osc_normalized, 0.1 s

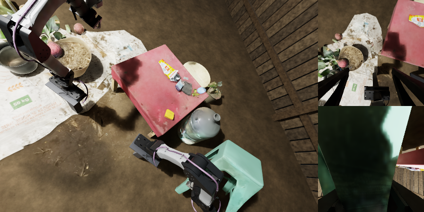R 60 -662 426, 82 -15 -55, 9 99 -13, 44. L 277 352 682, 48 1 -88, 0 -100 -1, 90. Camera -200 -163 1264, 48 -4 -88, 52 -79 32

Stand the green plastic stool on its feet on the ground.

[-0.039, 0.002, -0.080, 0.047, -0.015, -0.009, 1.00, 0.000, 0.000, 0.000, 0.000, 0.000, 0.000, -1.00]
